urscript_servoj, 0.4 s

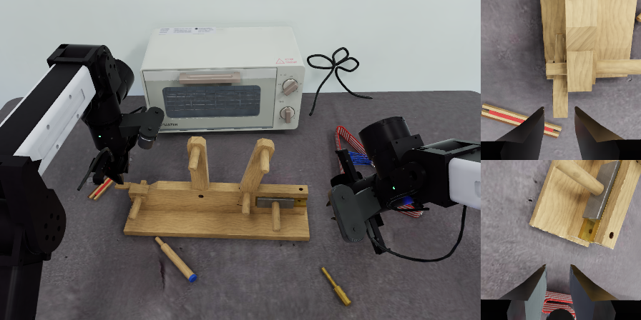R joints 19 94 63 -28 -9 -90, 375 -150 90, 42 32 -85, 82 26 51, 20. L joints -7 141 142 -88 -2 89, 479 245 89, 5 1 -100, -99 12 -4, 27. Camera -38 32 606, 73 -3 -69, -3 -100 0
servoj([0.3325, 1.6420, 1.1069, -0.4958, -0.1626, -1.5735]) # right
rq_move(198) # right
servoj([-0.1286, 2.4623, 2.4838, -1.5400, -0.0311, 1.5584]) # left
rq_move(176) # left

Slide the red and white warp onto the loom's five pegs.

servoj([0.0021, 1.8723, 1.2719, -0.5721, -0.5045, -1.3276]) # right
rq_move(197) # right
rq_move(175) # left
